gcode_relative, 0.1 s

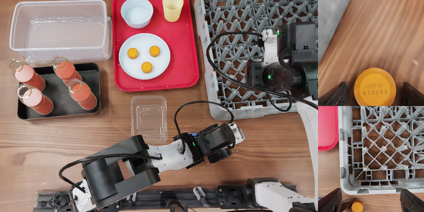R 300 -236 254, 42 1 -91, 2 -100 0, 59. L 174 -184 14, 23 -59 -78, -93 -37 0, 58. Camera 24 31 890, 30 -1 -95, -3 -100 0

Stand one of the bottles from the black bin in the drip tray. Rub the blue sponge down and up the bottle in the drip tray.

T1 G91 G1 X0.0 Y0.0 Z0.0 A0.0 B0.0 C0.0 S60.3
T2 G91 G1 X1.3 Y-3.4 Z9.3 A-0.8 B-0.4 C0.0 S58.4
